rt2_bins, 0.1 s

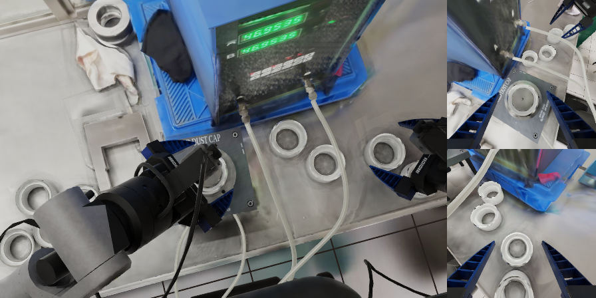R 266 -361 49, 51 43 -74, 65 -76 0, 97. L 296 -17 147, 28 -61 -74, -91 -42 0, 97. Camera 179 -15 970, 17 -4 -98, -25 -97 0

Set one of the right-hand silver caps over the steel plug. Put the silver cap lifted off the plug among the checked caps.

0 128 129 121 128 128 128 38 128 129 121 129 128 129 38
